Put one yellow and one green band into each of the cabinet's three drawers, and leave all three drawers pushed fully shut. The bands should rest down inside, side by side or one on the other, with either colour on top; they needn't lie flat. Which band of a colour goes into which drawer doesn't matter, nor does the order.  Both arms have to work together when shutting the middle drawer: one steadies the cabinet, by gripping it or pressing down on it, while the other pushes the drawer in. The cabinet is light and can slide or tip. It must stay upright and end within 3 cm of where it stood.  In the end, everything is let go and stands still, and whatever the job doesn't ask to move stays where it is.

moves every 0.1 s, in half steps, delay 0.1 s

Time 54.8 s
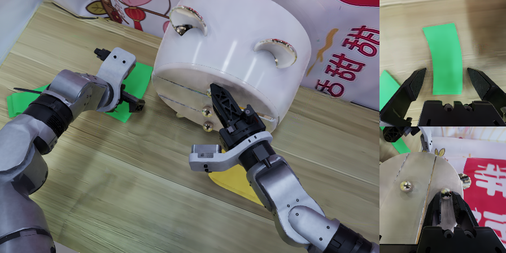C570 R510626309452508588490401504018e562616236 L469676332521590539587501450081e445615277

R497502499500498500490 L497512492498500501460
R497502499500498500490 L498512490496500501460
L500512489496500501460
L500512487494500502460
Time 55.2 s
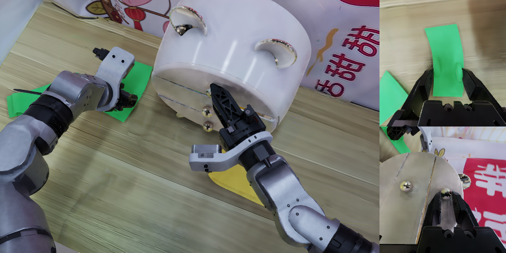C570 R510626309452508587490401504019e562616236 L468677333521589541587502451051e445615277

L500512487496502501460
L502510489496502500460
R488500474 L500510489
R478500446 L500510489
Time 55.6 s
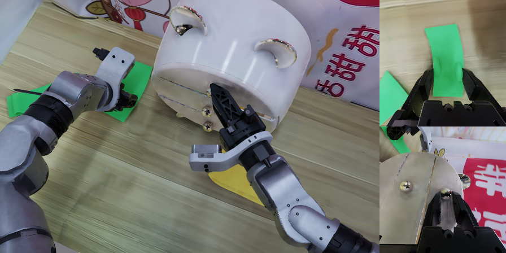C570 R510626309452508587490401504019e563616235 L468677333520589541587502451050e445615277

R465500417 L501510491
R460498404 L501510491
R461498406 L501484491
R464498413 L501458491
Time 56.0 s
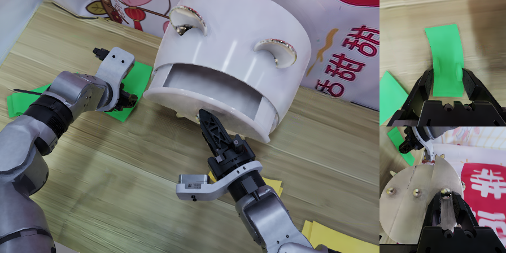C570 R506626299452508588490401504019e563618233 L468677333521589541587502451050e445615277

R473498433e488532490 L503416490497510491490
R479500448e488530490 L508378505503518480490
R486498469 L515356507507524472490
R492500484 L519356499505528473490
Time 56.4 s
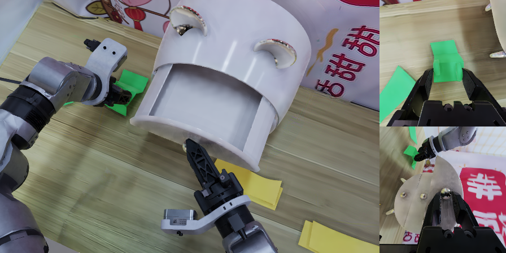C570 R501626287453509588489401504019e562623231 L468664330528589535584495446050e440608276

R497500491501500502527 L513356495507528474490
R497500491501500502527 L510358492508526476490
R507502474499498503520 L510360486510526475490
R521502458 L512360481512526474490
